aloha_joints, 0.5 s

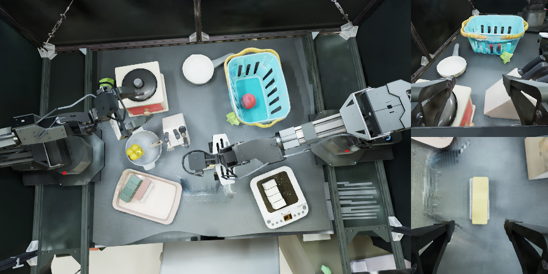R joints 9 13 16 -6 43 9, -61 -19 66, 1 31 -95, 100 8 3, 65. L joints 19 -43 65 69 2 -65, 107 174 201, 33 -86 -40, -94 -32 -7, 64. Camera -143 11 908, 20 -1 -98, -7 -100 -1
[0.328, -0.746, 1.138, 1.201, 0.034, -1.138, 0.99, 0.157, 0.232, 0.279, -0.107, 0.745, 0.156, 1.00]

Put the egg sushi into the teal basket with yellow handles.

[0.328, -0.746, 1.138, 1.201, 0.034, -1.138, 0.99, 0.139, 0.268, 0.228, -0.093, 0.715, 0.128, 1.00]
